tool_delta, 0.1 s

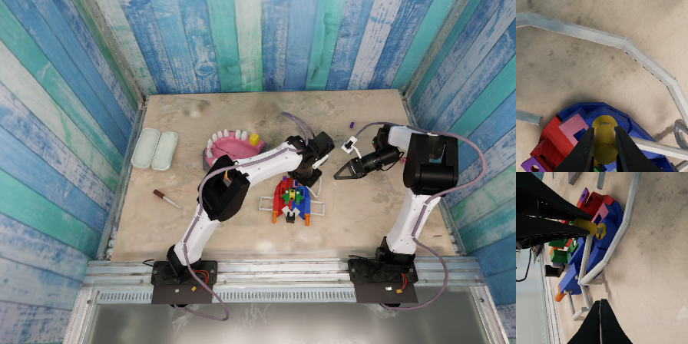R 252 849 473, -85 50 -16, 36 79 50, 0. L 142 864 473, 17 97 20, 75 1 -66, 15. Camera 924, -2 86 50, 100 2 0

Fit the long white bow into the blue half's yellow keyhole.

R500500500 L498501509499500500485
